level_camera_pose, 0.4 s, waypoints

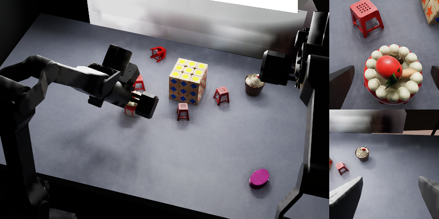R 292 565 649, 22 63 74, 96 1 -29, 61. L -87 801 812, 30 78 55, 88 0 -48, 86. Camera 840, 0 72 70, 100 0 0
R573641412522563574596501471061 L478700453530578555588500452086

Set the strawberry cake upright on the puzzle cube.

L478702453530578555588500452086
